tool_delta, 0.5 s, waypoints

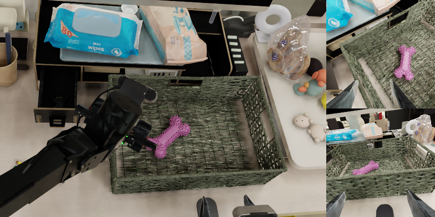R 266 764 282, -15 15 98, 99 10 13, 89. L 59 740 440, 30 64 71, 91 3 -42, 49. Camera 898, 15 83 53, 98 -18 0

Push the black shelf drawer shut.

R500500500 L454404469538510469501
